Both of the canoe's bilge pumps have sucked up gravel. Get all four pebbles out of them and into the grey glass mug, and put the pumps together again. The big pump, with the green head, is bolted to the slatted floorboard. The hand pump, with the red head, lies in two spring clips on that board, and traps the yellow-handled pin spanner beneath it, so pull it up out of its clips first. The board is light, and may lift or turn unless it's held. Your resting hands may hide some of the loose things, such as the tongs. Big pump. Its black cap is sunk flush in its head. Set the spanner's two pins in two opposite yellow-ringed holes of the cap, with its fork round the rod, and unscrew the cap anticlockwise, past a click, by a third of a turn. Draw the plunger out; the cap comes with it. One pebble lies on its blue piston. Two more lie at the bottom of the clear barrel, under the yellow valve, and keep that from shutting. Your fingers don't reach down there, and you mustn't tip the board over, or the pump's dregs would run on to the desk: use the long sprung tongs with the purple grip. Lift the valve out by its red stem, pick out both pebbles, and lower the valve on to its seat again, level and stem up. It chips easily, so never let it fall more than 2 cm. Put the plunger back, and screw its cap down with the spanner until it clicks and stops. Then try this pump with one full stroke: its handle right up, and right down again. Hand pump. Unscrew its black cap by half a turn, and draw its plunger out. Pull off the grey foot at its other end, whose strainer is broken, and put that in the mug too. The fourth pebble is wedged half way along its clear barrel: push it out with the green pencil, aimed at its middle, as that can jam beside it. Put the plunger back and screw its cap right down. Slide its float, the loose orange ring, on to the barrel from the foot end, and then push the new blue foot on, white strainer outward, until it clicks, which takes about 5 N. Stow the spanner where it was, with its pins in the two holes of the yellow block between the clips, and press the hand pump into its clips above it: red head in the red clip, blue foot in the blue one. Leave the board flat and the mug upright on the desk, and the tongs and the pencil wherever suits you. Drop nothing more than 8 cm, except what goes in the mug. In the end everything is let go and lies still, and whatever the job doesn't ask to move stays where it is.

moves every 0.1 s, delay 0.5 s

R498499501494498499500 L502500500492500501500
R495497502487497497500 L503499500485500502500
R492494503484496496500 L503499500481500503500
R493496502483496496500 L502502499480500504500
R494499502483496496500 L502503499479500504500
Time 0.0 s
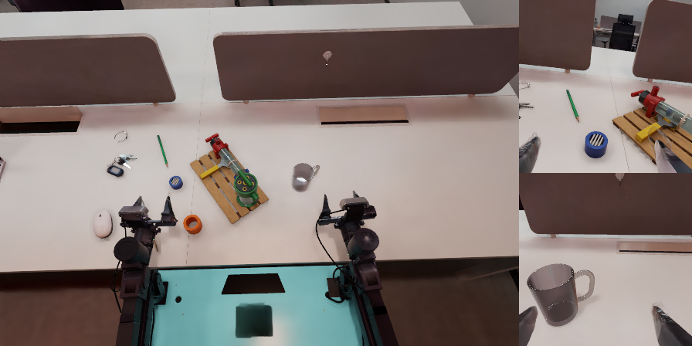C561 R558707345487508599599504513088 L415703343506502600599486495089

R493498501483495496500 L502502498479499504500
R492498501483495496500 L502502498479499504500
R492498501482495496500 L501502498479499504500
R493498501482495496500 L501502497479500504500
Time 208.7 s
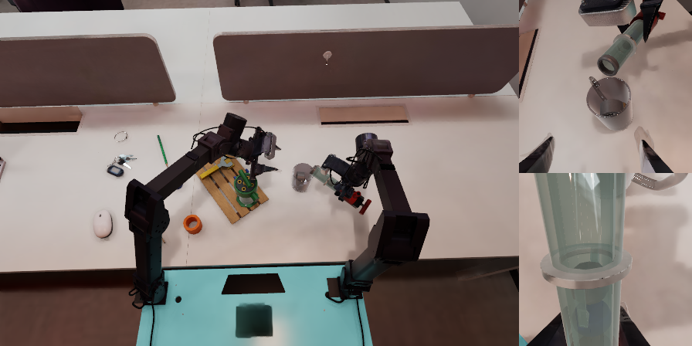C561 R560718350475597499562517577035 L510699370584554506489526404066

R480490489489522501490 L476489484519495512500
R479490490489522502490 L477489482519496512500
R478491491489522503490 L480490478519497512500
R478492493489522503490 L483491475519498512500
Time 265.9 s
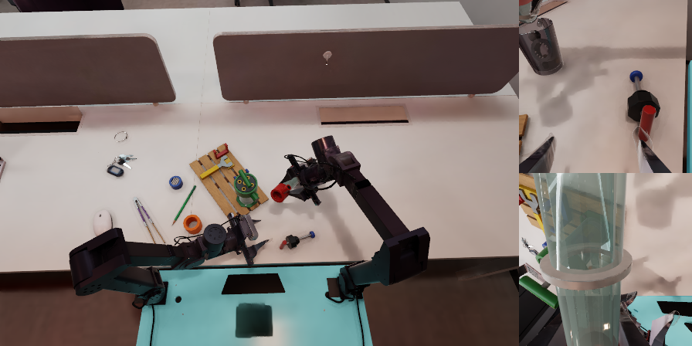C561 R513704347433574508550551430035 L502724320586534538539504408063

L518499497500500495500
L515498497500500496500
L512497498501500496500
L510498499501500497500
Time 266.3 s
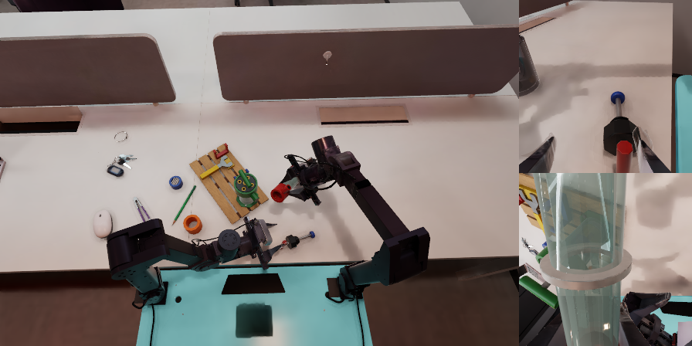C561 R513704347433574508550551430035 L514724318590526535536502407063

L508498500
L508498499500500497500
L508499499
L508499499
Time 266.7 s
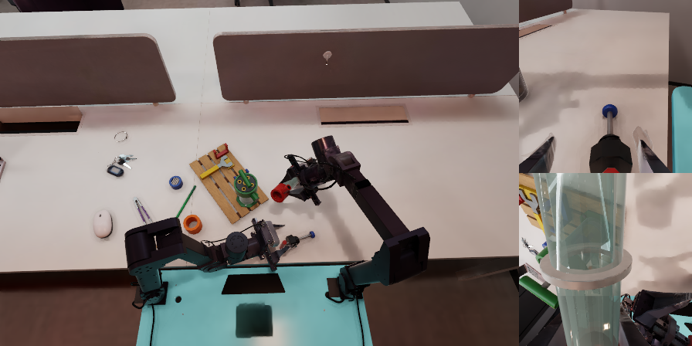C561 R513704347433574508550551430035 L520725317591522534535501406063

L505497500
L502498500
L501498501
L501498501
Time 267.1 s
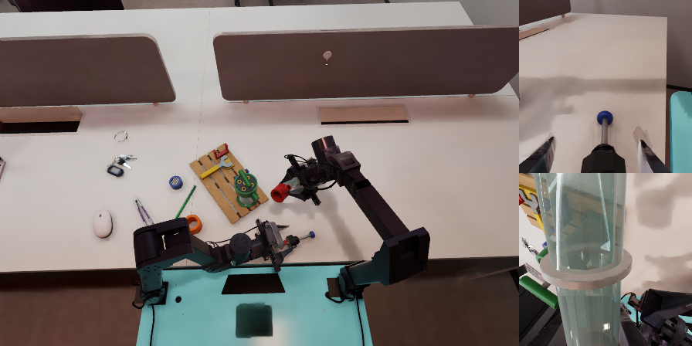C561 R513704347433574508550551430035 L524725316592520534534500406063

L500498501
L500498501
hold
hold
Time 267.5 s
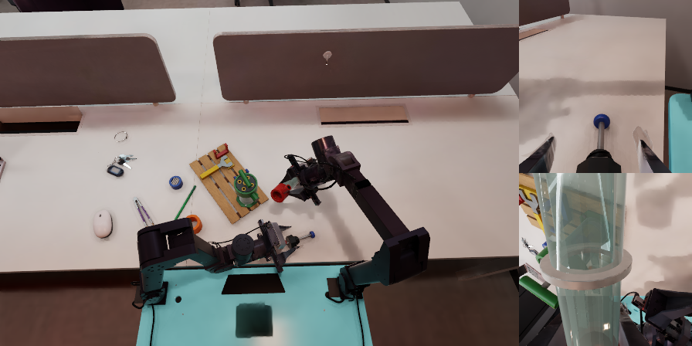C561 R513704347433574508550551430035 L525725316592519534534500406063

hold
L500498501
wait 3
L500510500500500499500
L500518500
L500521499
L500516499
L500512499
L500510499
L500508499
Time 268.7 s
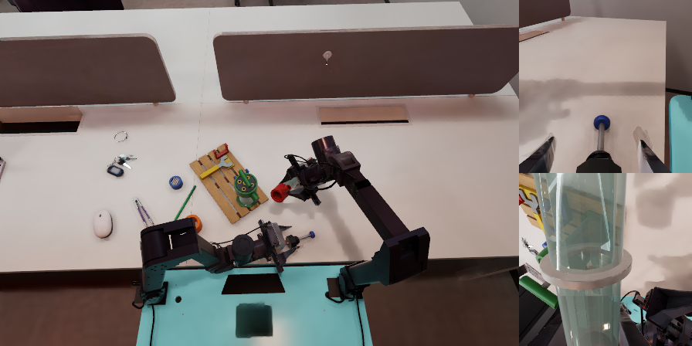C561 R513704347433574508550551430035 L525727316592518534535500406063

L501508499
L501508499
L500509499
L500508499
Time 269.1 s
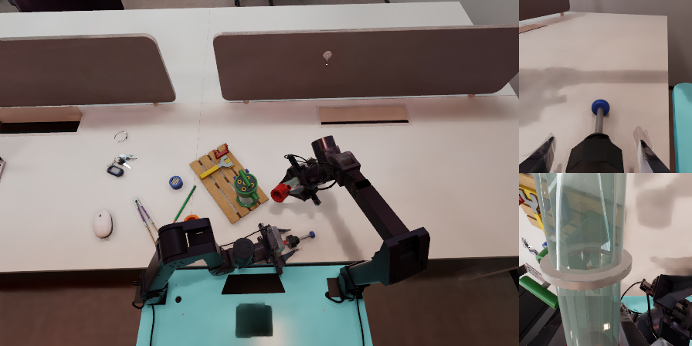C561 R513704347433574508550551430035 L525733316592518534535500406063

L500505499
L500502500
hold
hold
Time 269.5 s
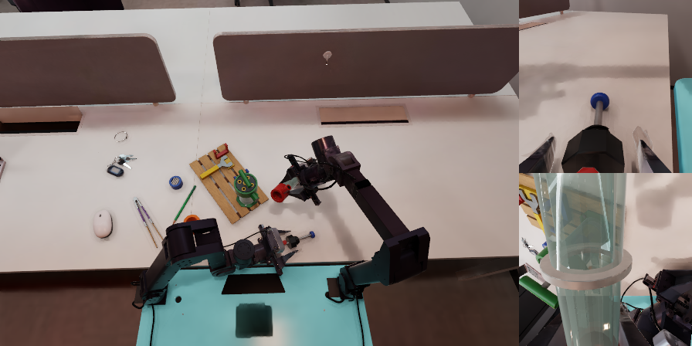C561 R513704347433574508550551430035 L525736316592518534535500406063

L500502499
L500502499
hold
hold
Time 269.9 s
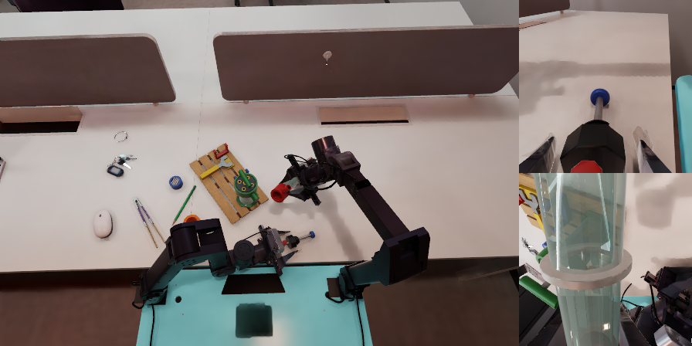C561 R513704347433574508550551430035 L525737316592517534535500406063

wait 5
L500500499500500500460
L500500500500500500460
L500500500500500500460
L500500500500500500460
L500500500500500500460
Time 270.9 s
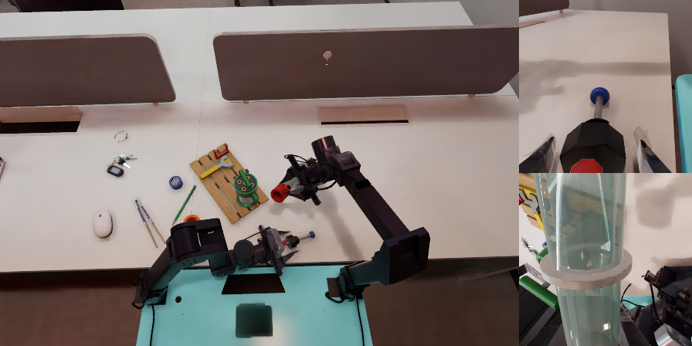C561 R513704347433574508550551430035 L525737316592518534535500406063

L500500500500500500460
L500476500
L500452500
L500437500
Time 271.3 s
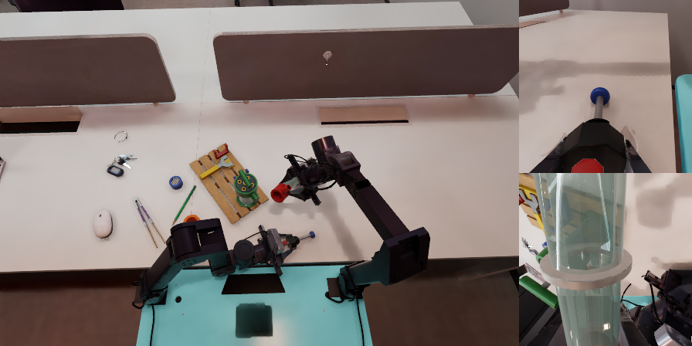C561 R513704347433574508550551430035 L525737316592518534535500406042

L499441500
L496453497494498502490
L492459496489496501490
L489475495484494500490
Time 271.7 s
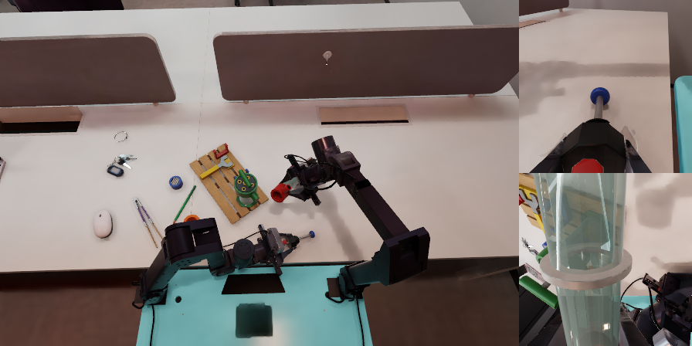C561 R513704347433574508550551430035 L525729316593517534535500406042

L488486495481492499490
L488492495479491498490
L488490495479491497490
L488489497479490495490
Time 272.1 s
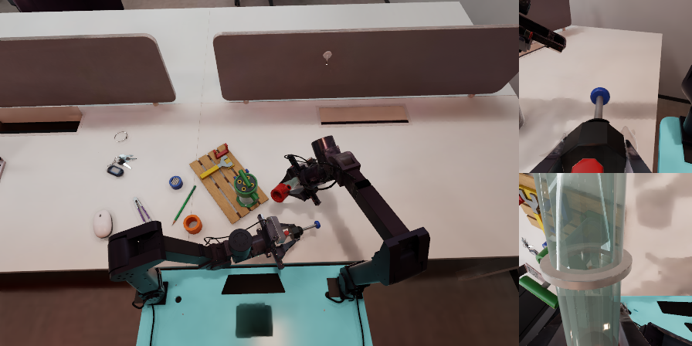C561 R513704347433574508550551430035 L524709315593516534535496406042

L488488498479489495490
L488488499480489495490
L487488499480488495490
L487488501481488494490
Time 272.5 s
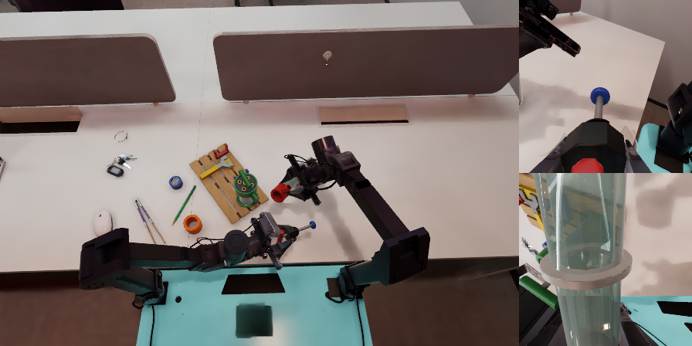C561 R513704347433574508550551430035 L520704313590523537542474413042

L487488502481488494490
L486487503482487494490
L486487503482487494490
L486488504482486494490
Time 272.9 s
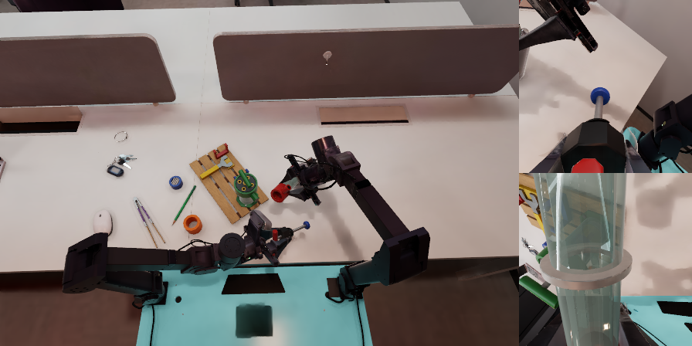C561 R513704347433574508550551430035 L515700311586527542550448431042

L486488504482486493490
L486488505483485493490
L486488506483485493490
L486488507484485493490
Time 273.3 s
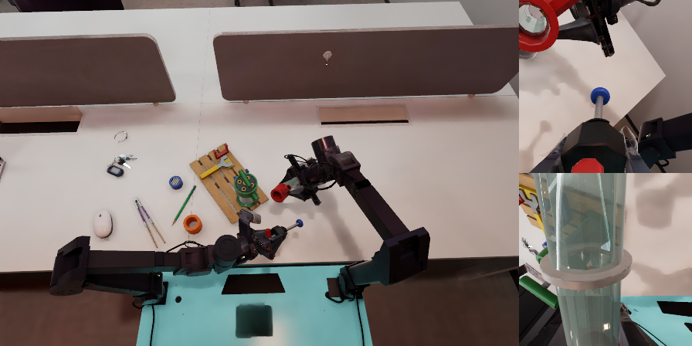C561 R513704347433574508550551430035 L511697311583531547554432450042

L486488508484485492490
L486488509485484492490
L486489509486484492490
L487489510486483491490
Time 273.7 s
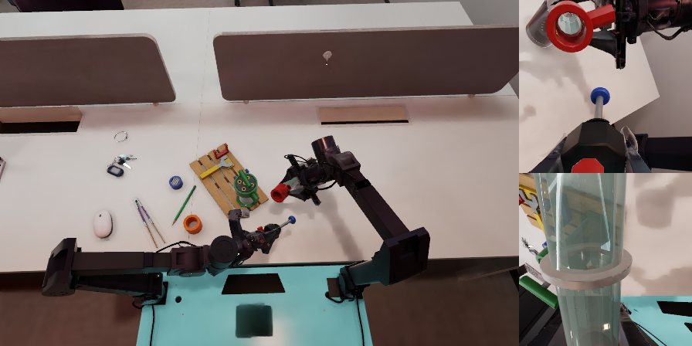C561 R513704347433574508550551430035 L506693311577534553553419475042

L487489511487483491490
L488490513488483491490
L489491512489484492490
L491493510492488494490
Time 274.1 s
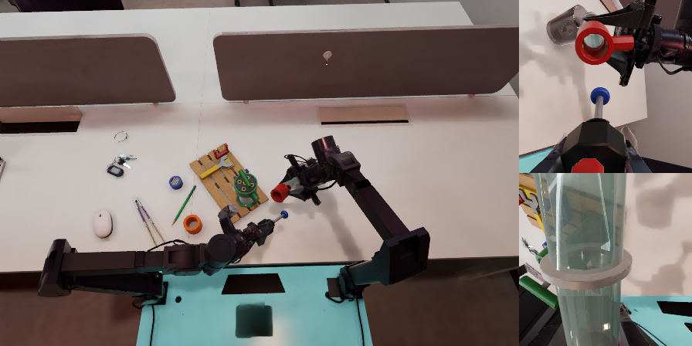C561 R513704347433574508550551430035 L502690313571538559546411501042

L495497509495492497490
L499499510498494499490
L501499509499495499490
L501499509499496499490
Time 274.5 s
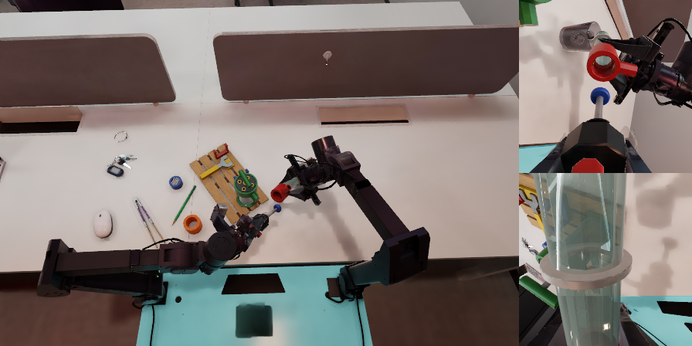C561 R513704347433574508550551430035 L498687316564540565533409523042

L501498509499496498490
L501496506500497498490
L501495503
L500495502
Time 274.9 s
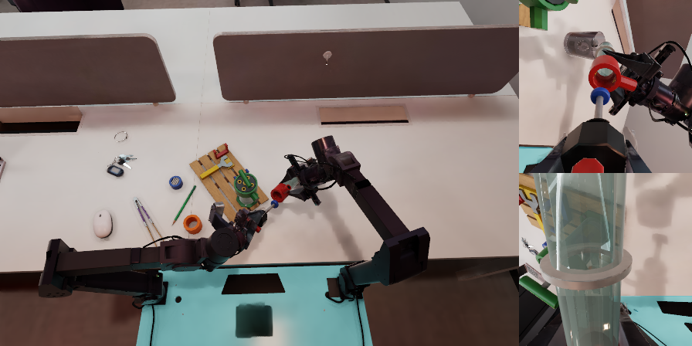C561 R513704347433574508550551430035 L497687319560542568527409532042

L500495502
L500496502
L500496502
L499495501
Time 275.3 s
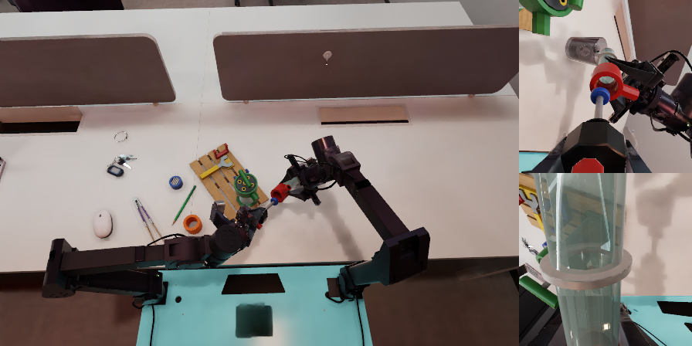C561 R513704347433574508550551430035 L498688321558543569526410535042

L499495501
L499495501
L499496502
L499496502
L499496501
L499496501
L499496501
L501495505499497497490
L503495509497495496490
L504497509498496496490
L504499507499498498490
L505500506
L505501506
L505500506
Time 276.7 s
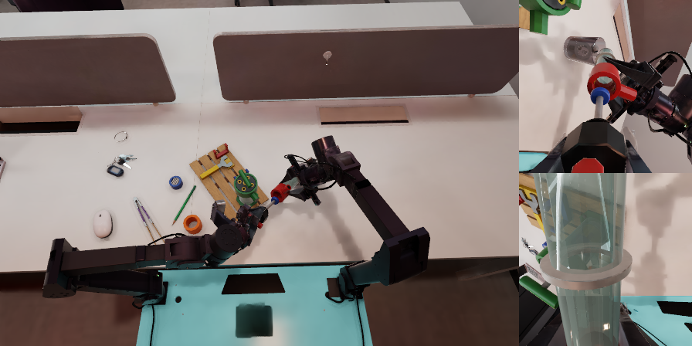C561 R513704347433574508550551430035 L498687322558543570523410536042

L505499506
L508502510
L511504514
L513506516
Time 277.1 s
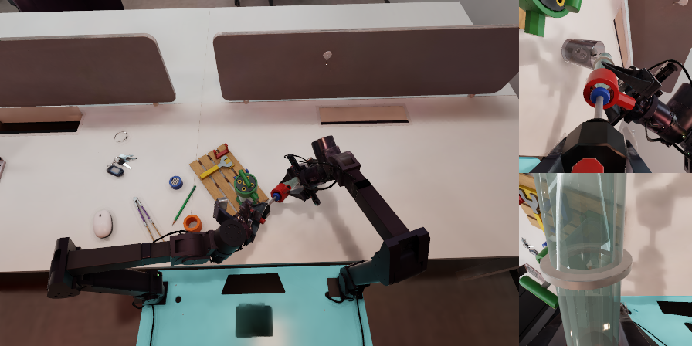C561 R513704347433574508550551430035 L500688325556543570521410538042

L513505515
L510504511
L508502509
L507502508
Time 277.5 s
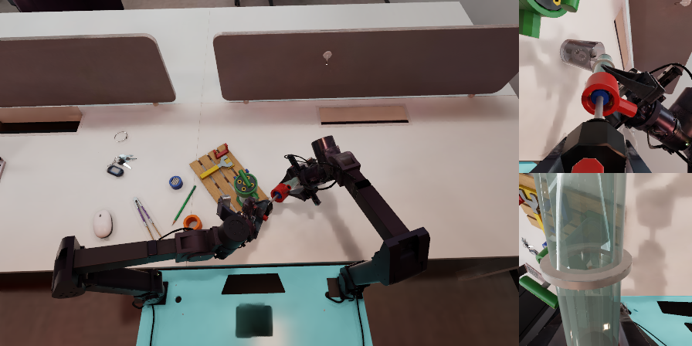C561 R513704347433574508550551430035 L502690328556543571520410539042

L507501507
L506501506
L504500504
L504499504
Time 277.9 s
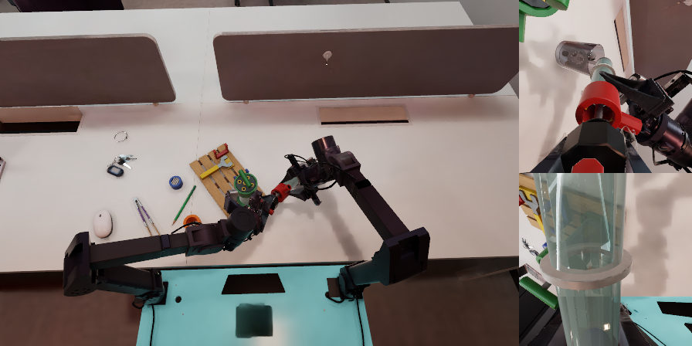C561 R513704347434574508549551430035 L506693333556543571520410539042

L504500505
L505501505
L504500504
L502498502
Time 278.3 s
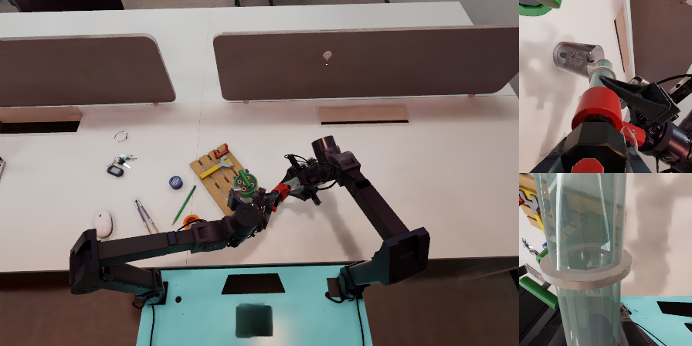C561 R513704347434574508549551430035 L508694335556543571520410539042

L501499501
hold
hold
hold
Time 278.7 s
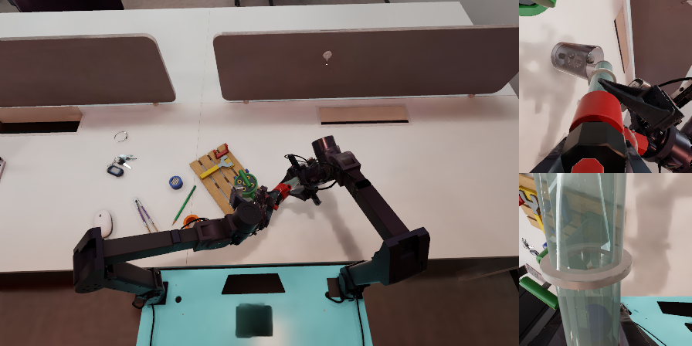C561 R513704347434574508549551430035 L509695337556543571520410539042

L501498501
hold
R499500498
R499500498
R499500498
R499500498
R499500498
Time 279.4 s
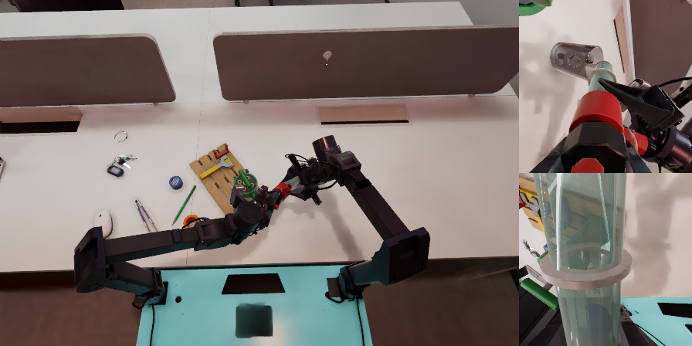C561 R513704348434574508549552430035 L509695337557543571520410538042

hold
R499500498 L501499500513509514490
L500499500527518529490
R499499499 L500499500535524538490
R499499499 L501498500537526540490
L501498500537526540490
L500498500537525541490
